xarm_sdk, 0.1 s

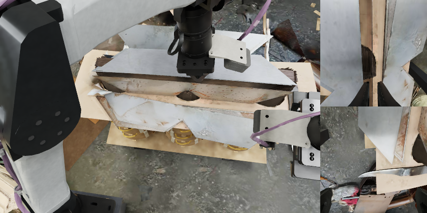R 193 -211 111, 19 0 -98, 98 0 19, 89. L 312 -17 109, -8 -13 -99, -100 -1 8, 8. Camera 48 -4 542, 38 13 -92, 14 -99 -8
right.set_servo_cartesian([192.8, -210.6, 110.6, 168.8, 0.2, 89.8])
right.set_gripper_position(848)
left.set_servo_cartesian([312.2, -17.4, 109.4, 175.5, -7.4, -88.9])
left.set_gripper_position(79)

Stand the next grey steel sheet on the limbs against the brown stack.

right.set_servo_cartesian([192.0, -210.3, 110.3, 169.0, 0.2, 90.0])
right.set_gripper_position(850)
left.set_servo_cartesian([313.0, -18.3, 113.7, 176.1, -7.8, -89.2])
left.set_gripper_position(90)
